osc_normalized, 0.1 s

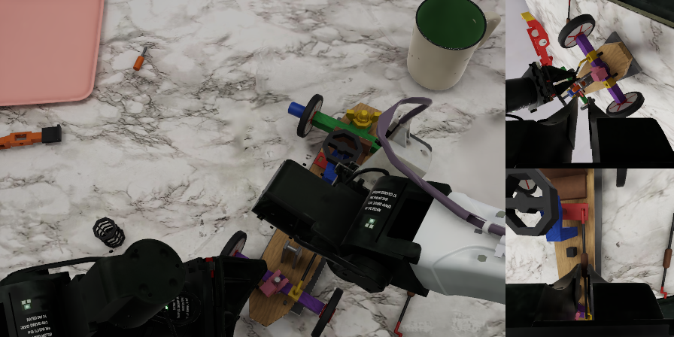R 205 -64 84, 58 -8 -81, -44 -87 -23, 10. L 123 34 120, 14 -77 -62, -1 63 -78, 13. Camera 1 -1 697, 41 6 -91, 4 -100 -5

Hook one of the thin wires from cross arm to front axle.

[0.002, 0.000, 0.001, 0.000, 0.000, 0.000, 1.00, -0.007, 0.003, -0.004, 0.004, 0.008, -0.004, 0.73]
